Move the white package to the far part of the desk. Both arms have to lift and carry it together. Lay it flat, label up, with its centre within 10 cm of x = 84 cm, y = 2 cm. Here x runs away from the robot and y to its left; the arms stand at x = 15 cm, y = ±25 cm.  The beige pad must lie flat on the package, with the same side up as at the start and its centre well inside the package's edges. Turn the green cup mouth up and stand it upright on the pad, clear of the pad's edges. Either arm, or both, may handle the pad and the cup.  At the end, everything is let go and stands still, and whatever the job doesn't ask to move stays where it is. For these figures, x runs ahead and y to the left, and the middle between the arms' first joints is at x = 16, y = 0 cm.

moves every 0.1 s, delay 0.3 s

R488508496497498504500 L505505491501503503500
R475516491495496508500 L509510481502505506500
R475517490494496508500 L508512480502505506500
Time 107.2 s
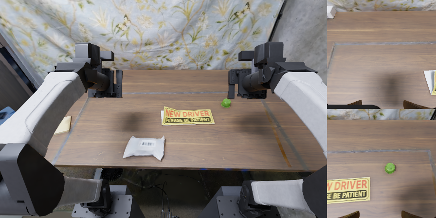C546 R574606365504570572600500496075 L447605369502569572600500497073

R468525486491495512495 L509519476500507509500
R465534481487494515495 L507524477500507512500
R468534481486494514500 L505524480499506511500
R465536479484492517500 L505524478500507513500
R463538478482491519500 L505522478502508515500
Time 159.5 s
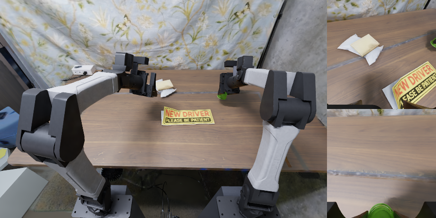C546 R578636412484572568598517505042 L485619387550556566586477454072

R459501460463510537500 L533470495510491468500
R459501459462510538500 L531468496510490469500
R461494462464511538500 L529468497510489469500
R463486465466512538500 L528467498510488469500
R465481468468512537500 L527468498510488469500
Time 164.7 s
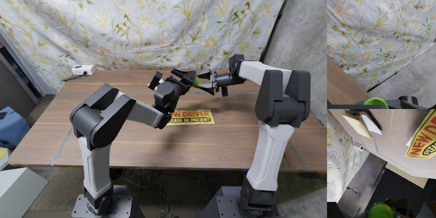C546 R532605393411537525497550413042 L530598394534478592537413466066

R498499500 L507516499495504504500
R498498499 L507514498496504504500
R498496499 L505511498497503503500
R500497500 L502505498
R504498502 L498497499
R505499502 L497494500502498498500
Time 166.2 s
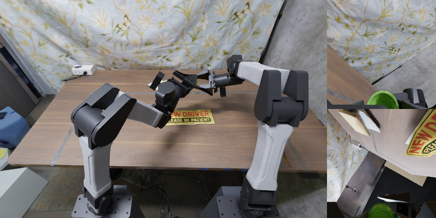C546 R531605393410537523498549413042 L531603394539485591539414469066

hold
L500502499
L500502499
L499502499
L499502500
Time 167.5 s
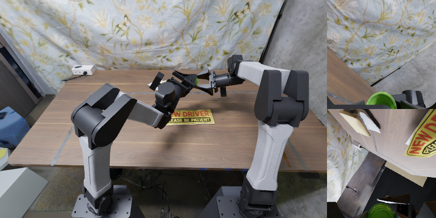C546 R531605393410537523497549413042 L531603394538484591539414468058

L501498499500501500489
L501498499500501500495
L501498499500501500489
L501498499500501500495
L501498499500501500495
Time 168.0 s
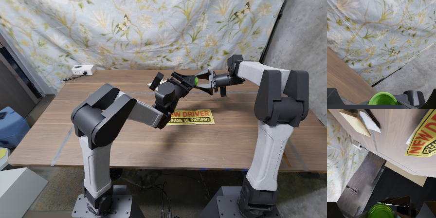C546 R531605393410536523497549413042 L530603394537484592540414469047

L501498499500501500495
L501498499500501500505
L501498499
L501498499
L501498499
L501498499
L501498499
L501498499
L501498499
L501498499
L501498499
L501498499
L501498500
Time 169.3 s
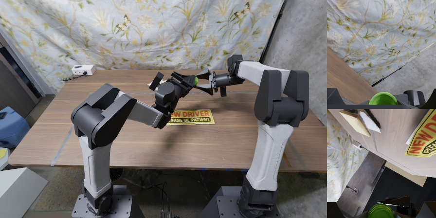C546 R531605393410537523498549413042 L530603394538484591540414469047

R501500500500501500520 L501498500
R500500500500501500520
R500500500500500501514
R499499497498499502500 L499500502
R499500495497499503500 L498502503
R499500495497499503500 L498501503
R499500495497499503500 L498501503
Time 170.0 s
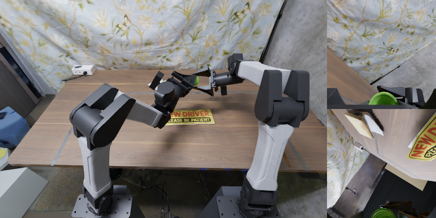C546 R531605394411538526498552415062 L531602393540484590539414468047

R510495492497499503509 L498501502
R521490489497499503509 L498501503
R534485486498499502509 L498501503
R542480485 L498501503
R539479486 L499501502
R529488487499498502500 L492505511500500504500
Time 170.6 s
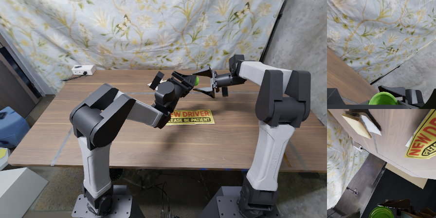C546 R536605392411538525496549413072 L531602393539484591539414468047

R521500489496498503500 L485510520501502508500
R518508493494499503500 L479515529501505514500
R519509497495501503500 L473522535500506520500
R516509501496501503500 L482526526499507519500
R517508502497501503500 L488534522498510522500
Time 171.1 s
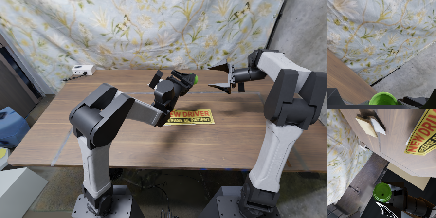C546 R548596388412538528496553415074 L528601397539484591541415467047

R518507502497501503500 L490541521497512525500
R522506502497502503500 L489543525496513528500
R524507503497504503500 L482542528496512530500
R524507502497504503500 L481541527497512530500
R523507502497504503500 L483544523496513531500
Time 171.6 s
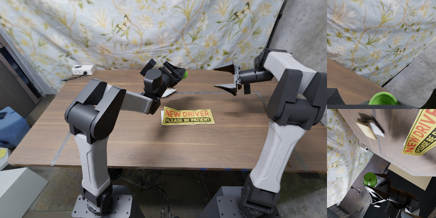C546 R555596388413538531493552415074 L519603409546491588556426463047

R522506502497504503500 L485548521495513531500
R523506502498504503500 L484550521495513531500
R523505502498504503500 L482551522494513531500
R523505501498504503500 L480551522494513531500
R523504502498504503500 L478551522494513530500
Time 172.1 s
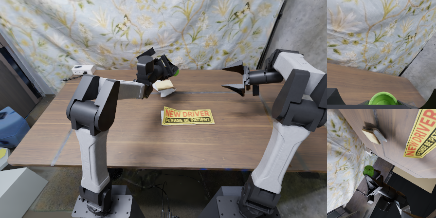C546 R563596387415538537486551415074 L511607421554505584573448456047

R524503502499504503500 L477552522494512530500
R524503502499504503500 L478556523494512530500
R524504502499504503500 L478559523494512530500
R522505503498503503500 L485564520493512527500
R518506503498502503500 L489566515493510524500
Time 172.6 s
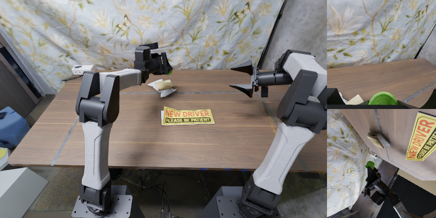C546 R572595387418538543480552417074 L504613433557523579582474449047

R514507504498501503500 L493562509492509519500
R513508503497501504500 L495557505493507516500
R513508503497501504500 L497549504494506512500
R513508503498501503500 L497541503496505510500
R512508503498501503500 L497537504496504508500
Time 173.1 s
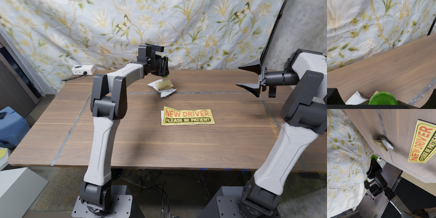C546 R577594387420538546477552418074 L501626442556540573581493442047

R510508504498500503500 L497532502496503506500
R510508504498500503500 L498532502497502504500
R511508504498500503500 L498533501496502503500
R512509503498501503500 L499534502496502503500
R513509503498501503500 L499536503496502502500
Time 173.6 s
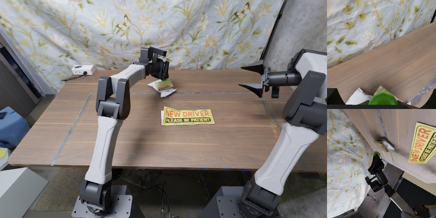C546 R580594387421538548476552418074 L500631443555544571579498439047

R512509503498501504500 L499535502497501502500
R509509504498500504500 L499529501497501502500
R507509504498500503500 L499525501498501502500
R506508504498499503500 L499524501
R505508504498499503500 L499524501
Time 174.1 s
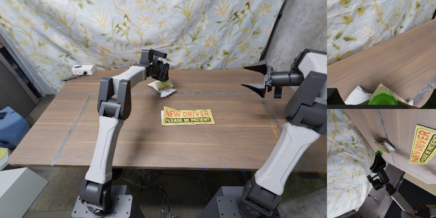C546 R582594386421538549474552418074 L500635444555546570579498439047

R505508504498499503500 L499524501
R504509503498500503500 L499525501
R503505501 L499522501
L499516501
L500507501
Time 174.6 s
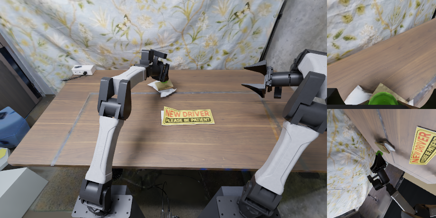C546 R583596387420537548474551418074 L500637444555547569579498439047

hold
L500498501
hold
hold
hold
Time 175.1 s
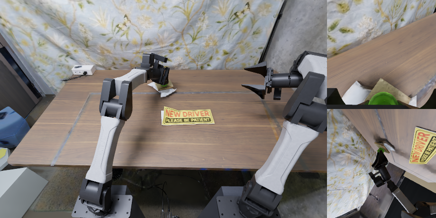C546 R584596387420536548473550418074 L500641444555548569579499438047

hold
hold
hold
L499498500500500500524
L499498500500500500524
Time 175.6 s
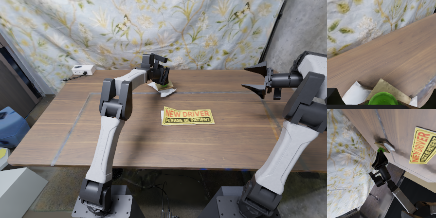C546 R584596387420536548473550418074 L500641444555548569579499438047

L499498500500500500517
L499498500
L499498500
hold
hold
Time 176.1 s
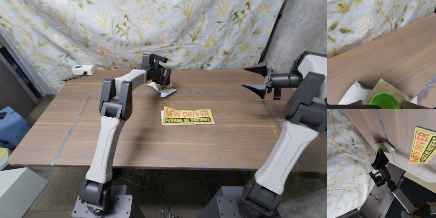C546 R584596387420536548473550418074 L500641444555548569579499438070

hold
L498491498
L497483496
L493473491
L491462485
L483449475
L476438469
L469437464
L466442462502501498500
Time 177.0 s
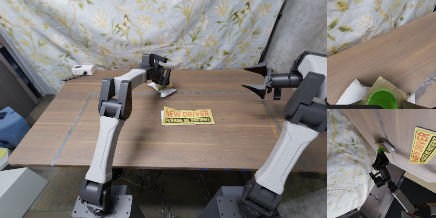C546 R584596387420536548473550418074 L499639441554550568579498438070

L472458466
L481473473
L490485478499503499500
L494492480498503499500
L495491482498503499500
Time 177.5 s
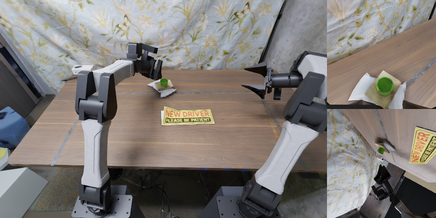C546 R584596387420536548473550418074 L487620430553547571580500440070

L494485485
L493479487
L493479486
L493480485
L495484487
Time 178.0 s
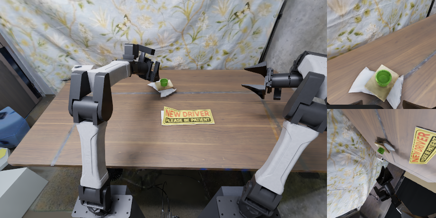C546 R584596387420536548473550418074 L485621426554549569579499439070

L497487489
L498489491
L499490491
L499490491
L499490491
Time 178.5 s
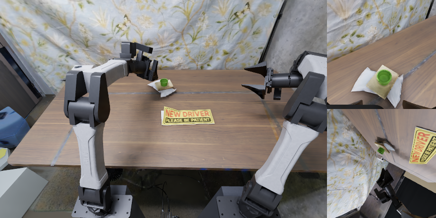C546 R584596387420536548473550418074 L484619424554548569579499439070

L499490492
L498492495
L499496497
hold
L500504499
L500504500
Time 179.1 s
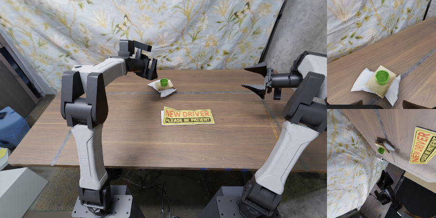C546 R584596387420536548473550418074 L483615422555547569578499438070

L500503501
L501502501
L500502501
L501502501
L500502501
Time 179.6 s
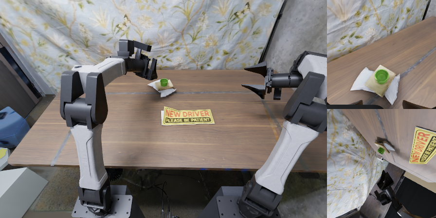C546 R584596387420536548473550418074 L483616422556548568578498438070

L500501501
L501501501
hold
hold
hold
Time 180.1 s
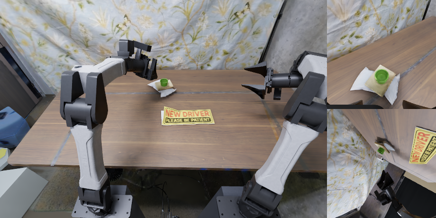C546 R584596387420536548473550418074 L483616422556548568578498438070

hold
hold
hold
hold
hold
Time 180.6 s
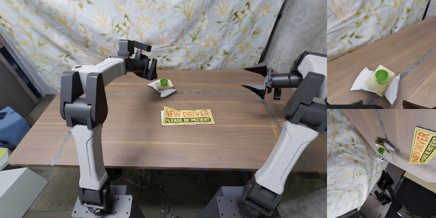C546 R584596387420536548473550418074 L483616422556548568578498438070

done
